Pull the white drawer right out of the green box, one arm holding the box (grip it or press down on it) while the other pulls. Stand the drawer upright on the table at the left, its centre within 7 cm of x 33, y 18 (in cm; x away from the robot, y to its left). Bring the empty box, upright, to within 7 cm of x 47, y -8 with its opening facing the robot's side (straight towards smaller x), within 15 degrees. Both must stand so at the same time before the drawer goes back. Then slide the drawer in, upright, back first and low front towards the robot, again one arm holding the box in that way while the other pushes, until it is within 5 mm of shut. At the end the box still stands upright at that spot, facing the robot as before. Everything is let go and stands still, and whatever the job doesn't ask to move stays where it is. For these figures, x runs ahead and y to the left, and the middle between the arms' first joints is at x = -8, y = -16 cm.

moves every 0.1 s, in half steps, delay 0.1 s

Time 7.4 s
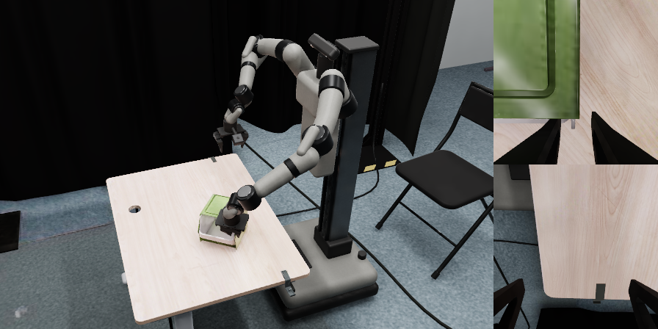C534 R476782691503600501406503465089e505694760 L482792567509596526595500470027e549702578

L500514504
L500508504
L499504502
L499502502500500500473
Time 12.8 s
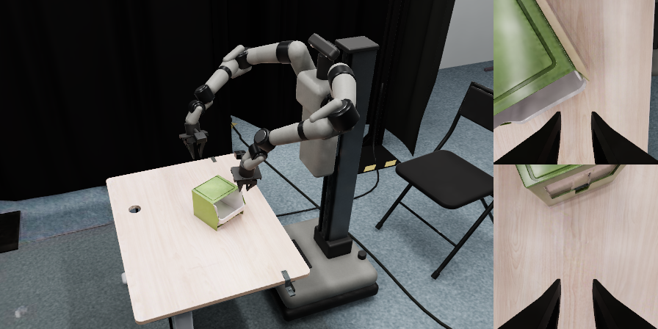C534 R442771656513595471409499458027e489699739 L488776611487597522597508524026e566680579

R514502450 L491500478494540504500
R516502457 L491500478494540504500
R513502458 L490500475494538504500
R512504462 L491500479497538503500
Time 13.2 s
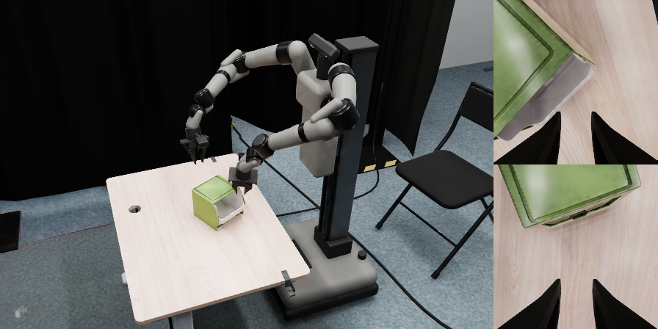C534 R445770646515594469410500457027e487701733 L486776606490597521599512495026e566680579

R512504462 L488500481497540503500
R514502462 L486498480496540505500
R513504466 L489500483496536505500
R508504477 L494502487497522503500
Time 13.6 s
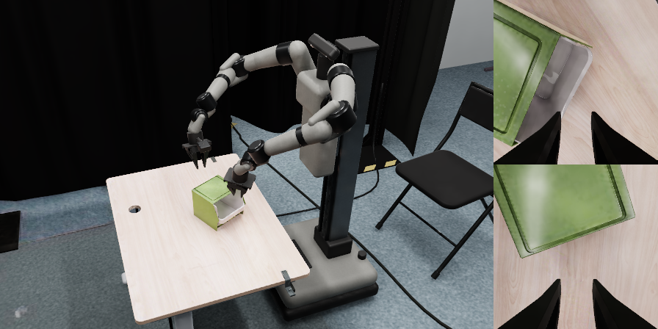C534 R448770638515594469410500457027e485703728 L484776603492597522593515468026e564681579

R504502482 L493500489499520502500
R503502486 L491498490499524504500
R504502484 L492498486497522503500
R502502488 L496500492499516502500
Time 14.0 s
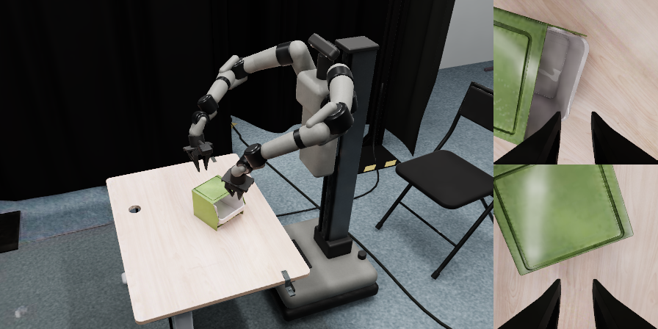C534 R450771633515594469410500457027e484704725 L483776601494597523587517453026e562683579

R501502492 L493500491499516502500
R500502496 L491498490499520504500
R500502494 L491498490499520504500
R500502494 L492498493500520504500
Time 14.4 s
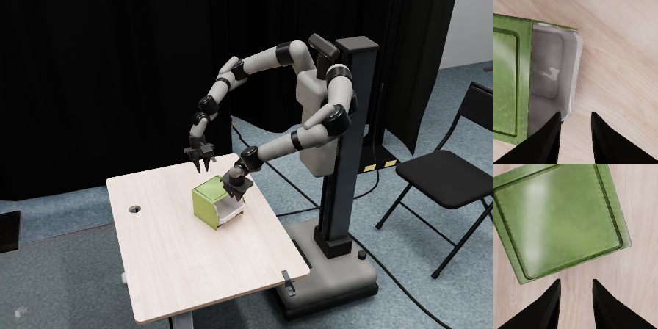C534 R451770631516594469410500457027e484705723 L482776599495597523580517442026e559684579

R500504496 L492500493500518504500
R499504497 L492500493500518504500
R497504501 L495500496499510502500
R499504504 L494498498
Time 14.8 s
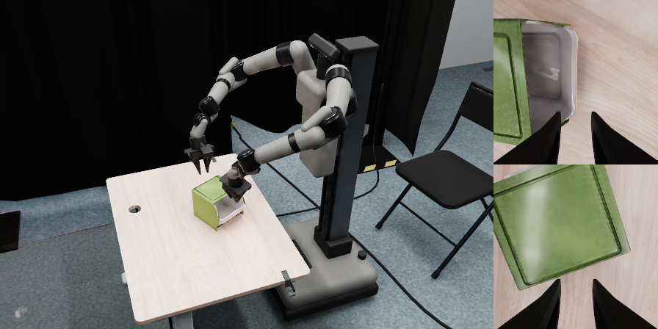C534 R451771629515594468410500457027e484705722 L481776598496597524572519433026e557686579

R498502506 L496498500
R498502506 L496498499
L496498499
L496498499
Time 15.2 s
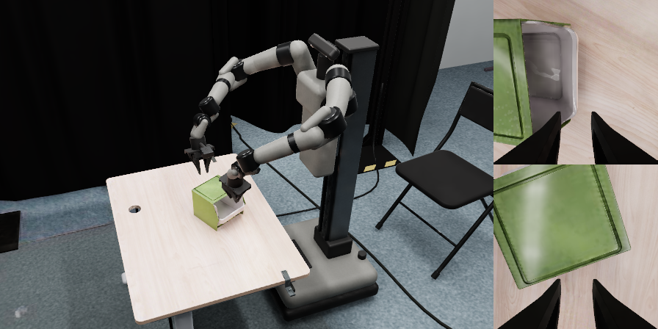C534 R451771630514594469410500457027e484704722 L481776598496597524571519433026e557686579

L496496499
L498496499
hold
hold
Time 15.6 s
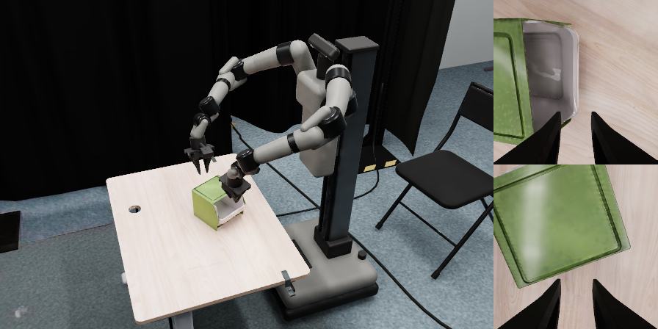C534 R451771630514594470409500457027e484704722 L481776598496597524571520433026e557686579

R500500500498500499474 L499512502
R500500500498500499474 L498522506
R501502498498498499487 L495548513
R503500497 L494568517
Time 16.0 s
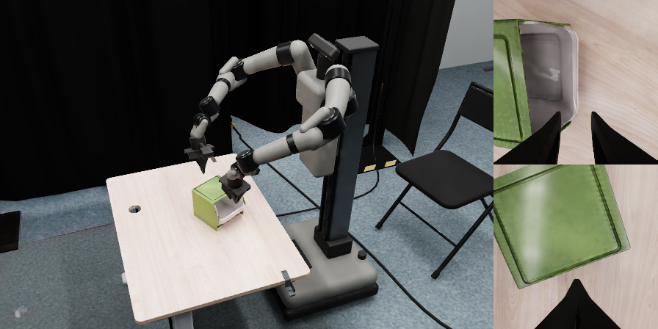C534 R451771630514594470409500458000e484704721 L480779599496597523571519432026e556687579

L497550514
R517500483 L498550516
R533500469 L494560515
R529500473 L501550515
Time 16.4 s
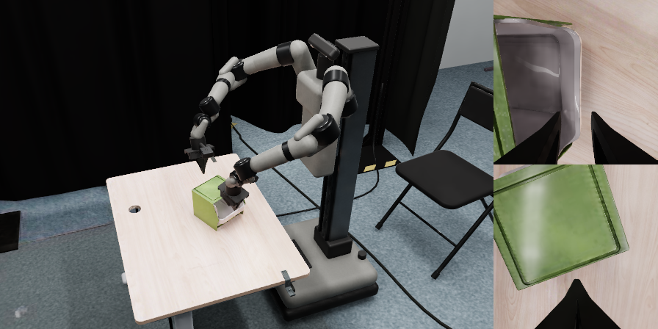C534 R451771629514594469409500458000e484704721 L479789601496597523571519432026e552693579

R537510469 L503538514
R535518470 L495530507
R539520470 L498530506
R527526478 L501520509
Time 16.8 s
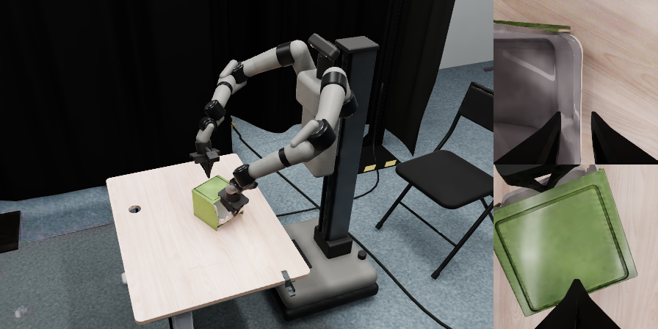C534 R457772623513594469409499458000e484706717 L479797603497597523571519432026e550698579

R512528490 L499510504
R510530497 L498506499
R504524500 L498504499
R501518498 L498504499500500500473
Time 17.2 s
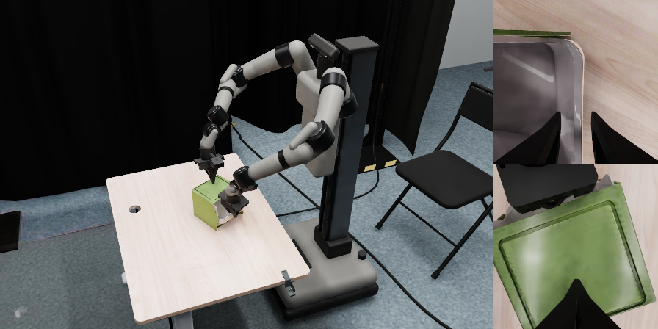C534 R460777621515594469410500457000e484709715 L479799604497597524571519432026e549699580

R501516496 L498502499499500502473
R503516499 L499502502500500500487
R503516499 L500502500500500500488
R501514498 L502502501500500500488
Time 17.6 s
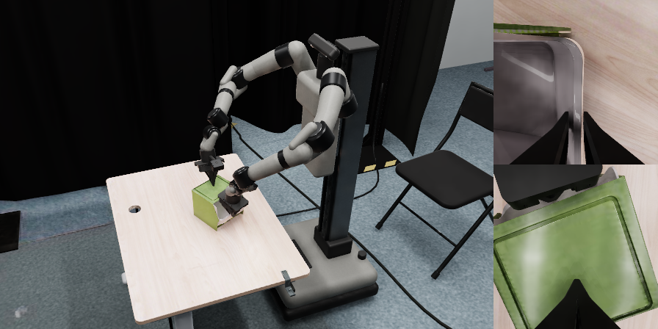C534 R460779621515594469409500458000e484710715 L479799603496597523571519432013e549699580

R501512496
R504510495
R504512495
R504510495
R503510497
R505510498
R505510498
R505510498
R505510498
R505510498
R505510498
R505510498 L503498497
R505510498 L504498495
R505510498 L510496489
R505510498 L517494483
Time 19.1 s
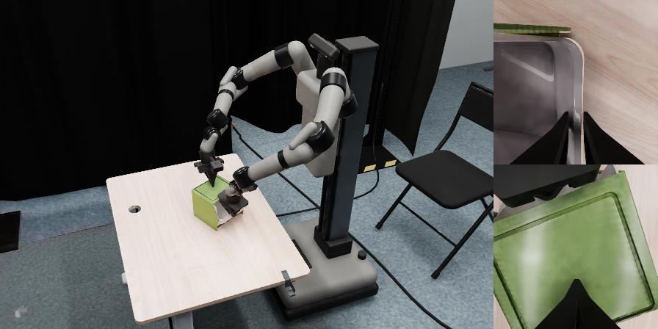C534 R460780621514594469409500458000e484711715 L479799603496597523571520432013e549699579

R505510498 L528494472
R505510498 L534496466
R504510500 L540496461
R504510501 L541496460
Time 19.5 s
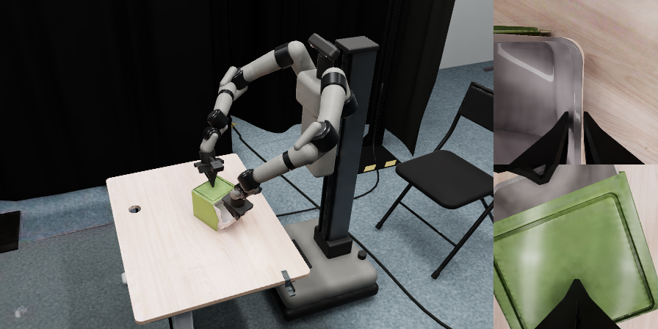C534 R460780620514594469409499458000e484711715 L484799598495597523571520433013e553698578

R506510502 L541494460
R506510502 L540494461
R506510502 L539494463
R506510502 L539494463
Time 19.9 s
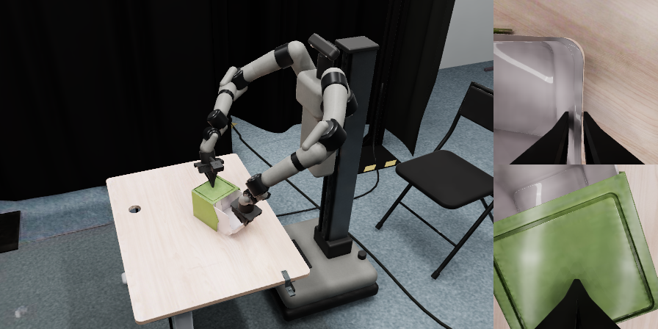C534 R460780620514594469409499458000e484711715 L491799590495597523571519433013e558696576

R506510502 L539494463
R506510502 L539494463
R506510502 L538492465
R506510502 L538494465
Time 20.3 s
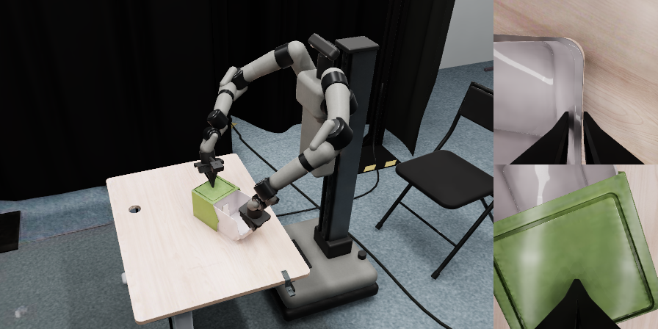C534 R460780620514594469409499458000e484711715 L499799583495597523571519432013e563694575

R506510502 L539492457503498499490
R506508502 L538490450503496499490
R506498502 L531492435500488500490
R506488502 L514490428499482502490
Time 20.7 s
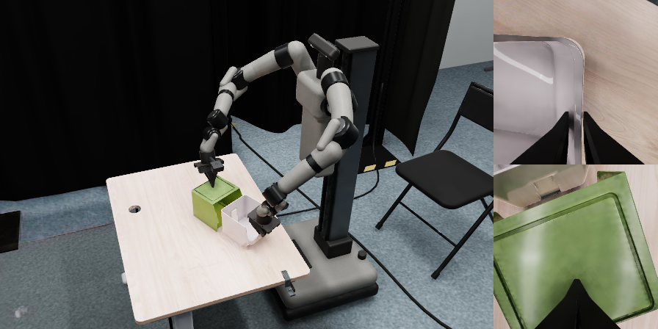C534 R460780620514594469409499458000e484711714 L507799574496597523572519434013e566693575

R503486503 L506490445501484503490
R509476499504498501527 L501492447502484501490
R513468500509498503527 L497492439502482501490
R511470500508496503521 L497494452502484501490
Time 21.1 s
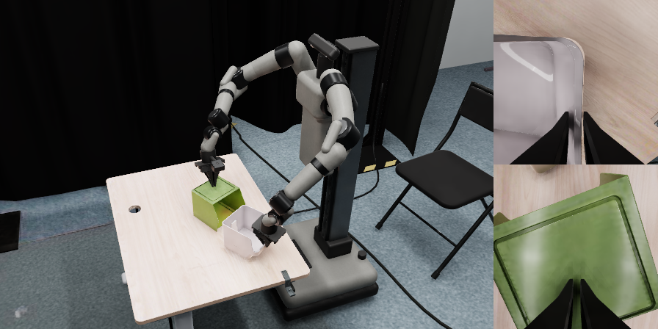C534 R461778621513595471410500457015e484710714 L509798560493597521580518443013e567694574

R526480493512490507500 L496502471504488501490
R545492493524486511500 L491508478506488502490
R556490487529482515500 L488510487504492501490
R549484482527482519500 L492508497
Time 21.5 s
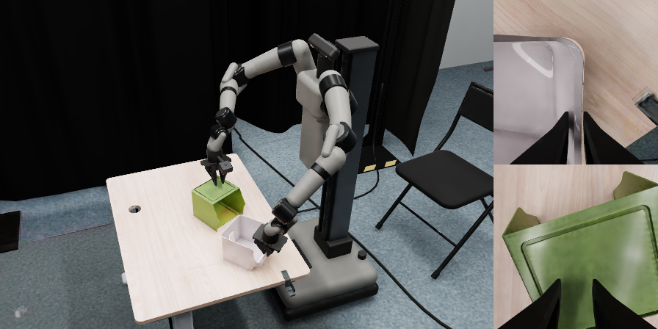C534 R468777621511598484413501451026e484704708 L510800552491597520585518451013e565697574

R546488485527482521500 L494502504502500501522
R549490488527482521500 L495500507503502503522
R550490486526482522500 L495500507504502501518
R546488485524484522500 L497496503
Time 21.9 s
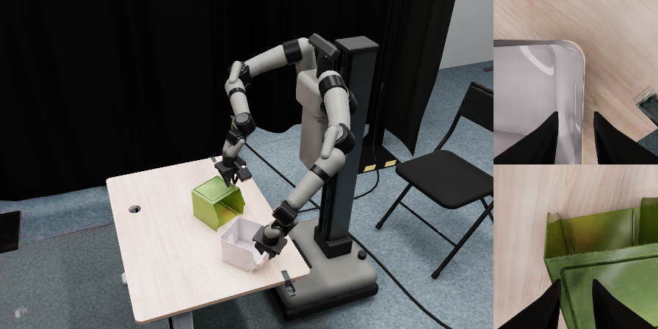C534 R478776619498600504420501440026e487697695 L509801552490597521585519451032e564699574

R530490488514490514500 L495494502
R523490489510492512500 L495494502
R517492495512494513500 L497496503
R523494496513492511500 L497496501
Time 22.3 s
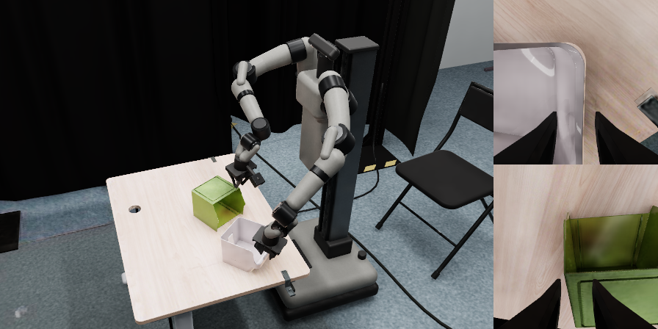C534 R485776617488598515425501434026e491692685 L509801552490597522585520451033e564699574

R521492491509492510500
R512494496507496509500
R507494498505498508500
R507494498504498506500
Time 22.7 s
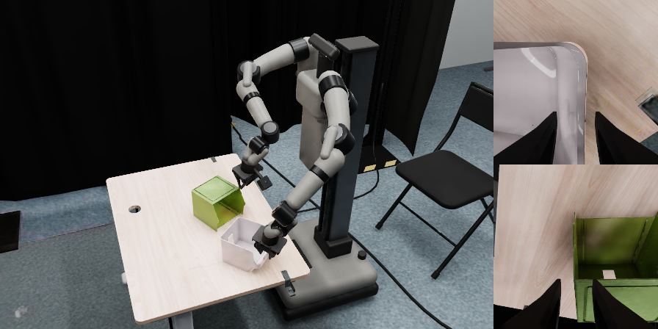C534 R489776616481596520428501430026e495690680 L509801552490597522585520451033e564699574

R507494498504498506500
R507494498504498506500
R509494499506498507500
R505494498504498506500
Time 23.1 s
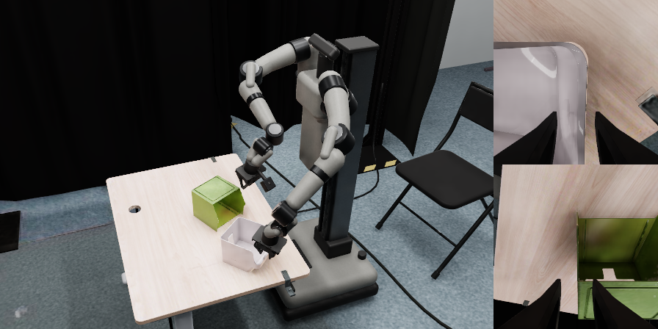C534 R491775616478595523430501429026e497689677 L509801552490597522585520451033e564699574

R501496498
R498496499
R497496501
R497496501
R497496501
R497496501
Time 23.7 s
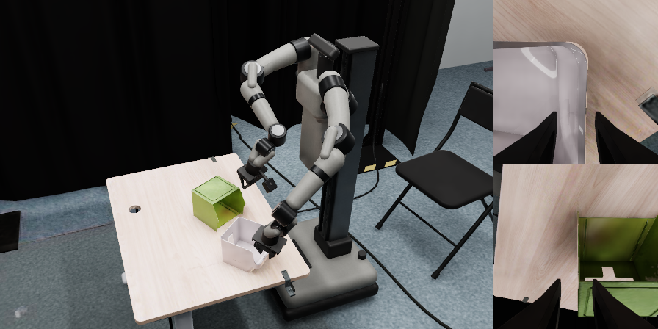C534 R491775615476594524431500428026e498689676 L509801552490597522585520451033e564699574

hold
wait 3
R497508501
R497518501
R492542504
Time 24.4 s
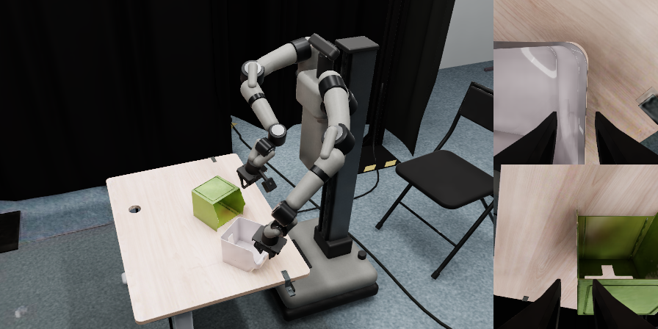C534 R491775616475594524430500428026e498689675 L509801552490597522585520451033e564699574

R494560504
R499544504
R504536500
R501538496
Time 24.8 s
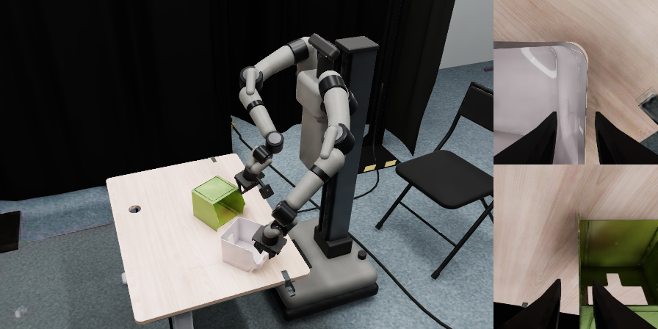C534 R489783617475593525429500429026e497695675 L509801552490597522585520451033e564699574

R502542501
R504532501
R503524497
R504522495
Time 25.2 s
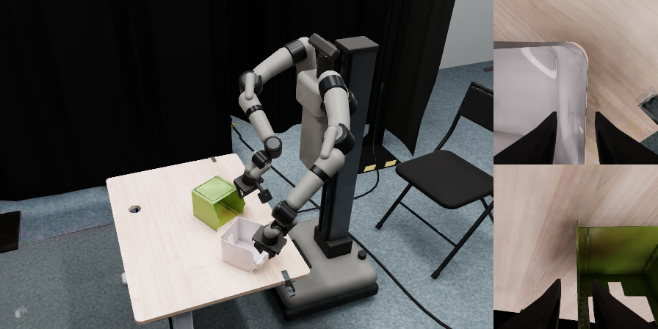C534 R488789618475593525429500430026e496699675 L509801552490597522585520451033e564699574

R505524498
R506520496
R504518495
R504516495
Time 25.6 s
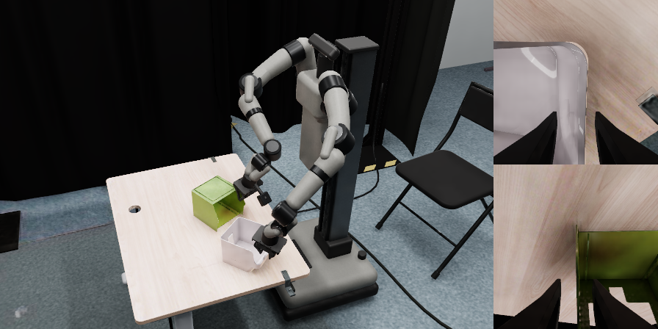C534 R487792619475593525429500430026e496701675 L509801552490597522585520451033e564699574

R506514496
R507514494
R506516496
R506512496
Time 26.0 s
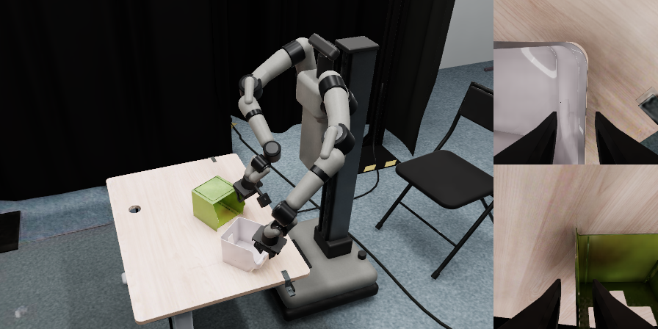C534 R487794619475593525429500430026e496702675 L509801552490597522585520451033e564699574

R506508496e504496495
R505506493e504494495
R506504496499496497474
R504502495499496497474
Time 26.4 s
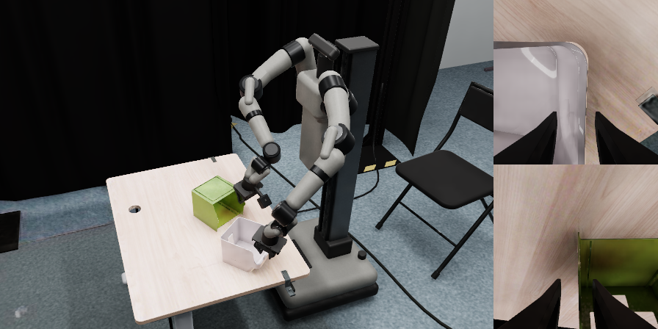C534 R487795619476594525429500430020e497703675 L509801552490597522585520451033e564699574

R504502495499496497488
R503502497
hold
hold
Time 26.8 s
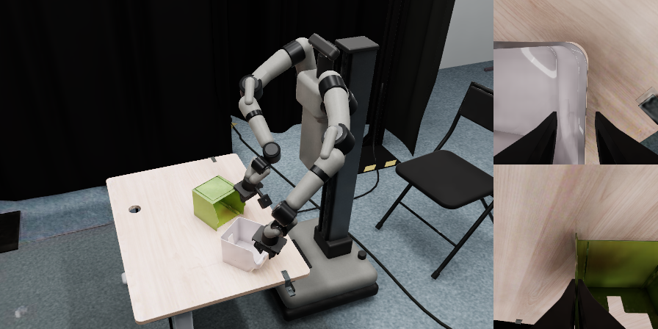C534 R488795618476594525430500429002e497702674 L509801552490597522585520451033e564699574

hold
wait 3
R500498500
R500494500
R496486505500496500499
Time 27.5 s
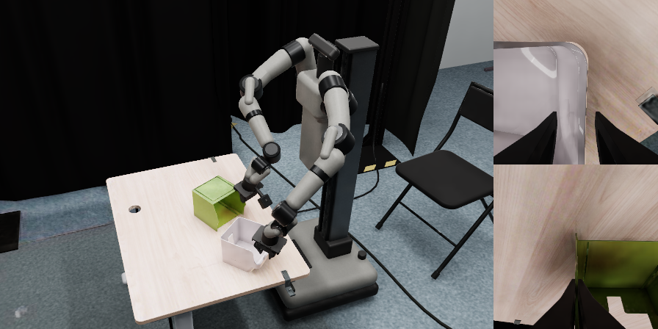C534 R488795618476594524430500428002e497702675 L509801552490597522585520451033e564699574

R490478509502490501499 L500498500
R473480516501480503499
R460486521499470504499 L499498497
R450492526499466504499 L501498498
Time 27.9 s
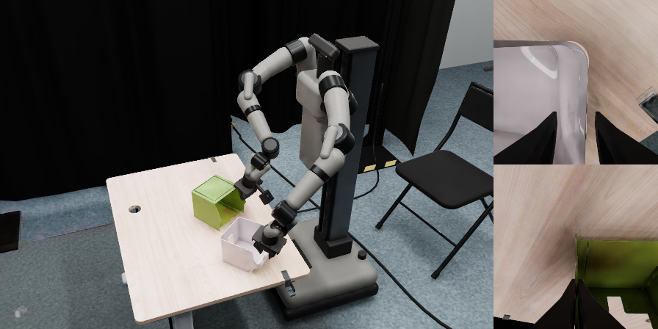C534 R487793619475594521440501420002e495698678 L509801552490597522585520451033e564699574

R443494526500466504499
R442492523500468504499 L499498497
R443492522499466504499 L499496497
R441492521499466504499 L499496497
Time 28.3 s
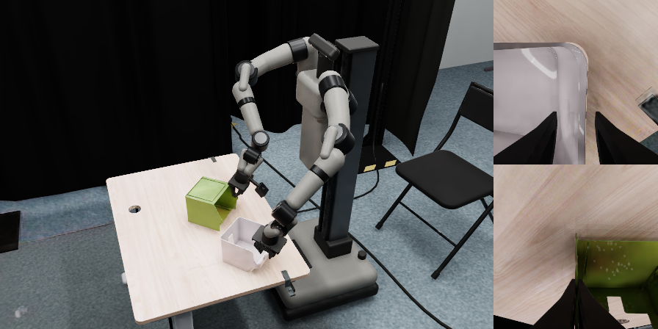C534 R479793623470595513463501407002e492692686 L509800552490597523585520451033e564699574

R439494522500466504499 L499496497
R437492519500466506499
R434492516498466506499 L499496497
R428490516498466506499 L498496499
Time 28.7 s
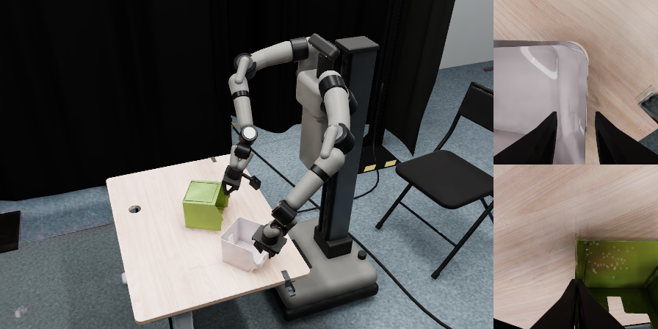C534 R470793626468595504489501401002e491688693 L509800552490597522585520451033e564698574

R428492516500466504499 L499496497
R429492514500466504499 L499496497
R434494512499470504499
R450492507498482506499
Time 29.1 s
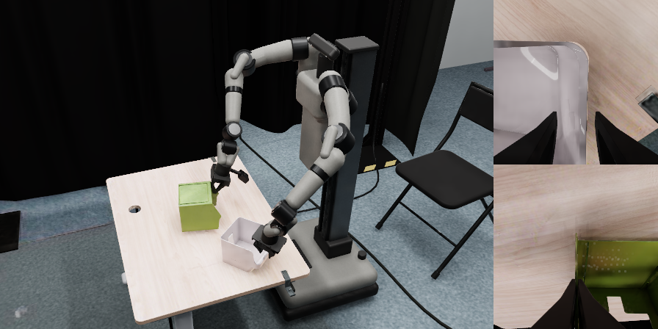C534 R459793628468595495515500401002e490686697 L509800552491597523585520451033e564698574

R461498507500486504499
R467500503501484503499
R466502505500486504499
R474502501499488504499 L500498500500502500500
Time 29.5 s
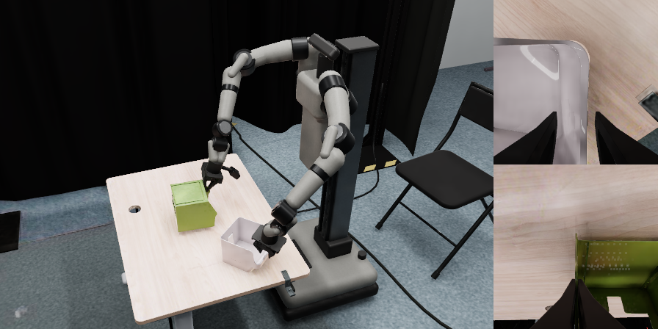C534 R451792630467594492527501404002e490686698 L508800552490597522585520451033e564698574

R488506498500490500499
R487506500
R490508498499496502499
R492510497
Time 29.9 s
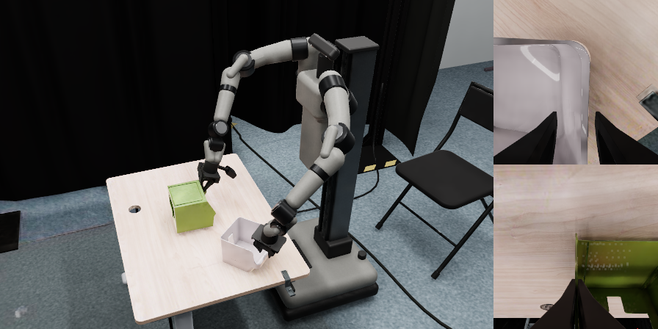C534 R448793631468594490532501405002e490688698 L508799552490597523585520451033e564698574

R492510497499496502499
R494506498
R494506498
R497506497
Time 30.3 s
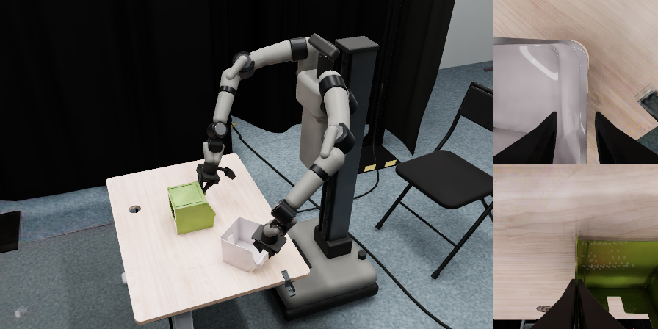C534 R448795630468594489534500406002e490689697 L509799552491597523585520450033e564698574

R496504499499500502526
R494500498499500504526
R494500498500500504519
R494500498
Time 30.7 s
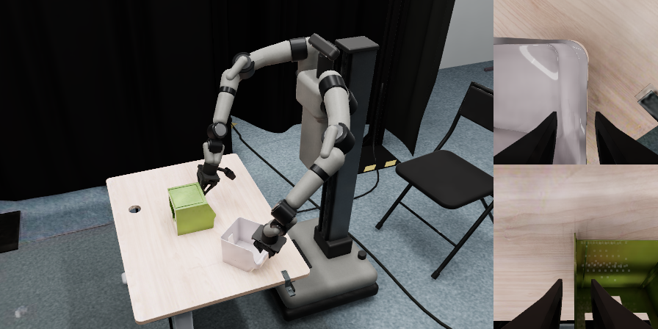C534 R448795630469594488534500406025e490689697 L509799552491597522584520450033e564698574

R494500498
R496500499
R496500500
hold
